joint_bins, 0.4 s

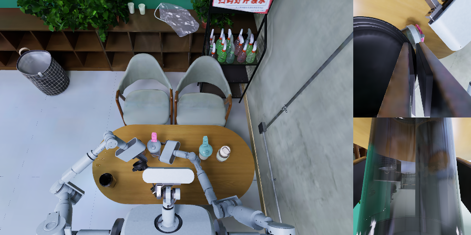R joints -31 104 78 -53 56 45 89, 540 130 124, 32 80 -50, -93 36 -1, 81. L joints 0 66 -38 -92 -77 85 -75, 422 174 264, -17 -52 -84, 44 -80 41, 4. Camera 65 -22 1526, 46 0 -89, 1 -100 0

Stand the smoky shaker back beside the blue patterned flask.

133 124 119 144 146 118 117 222 128 128 128 128 128 128 128 0
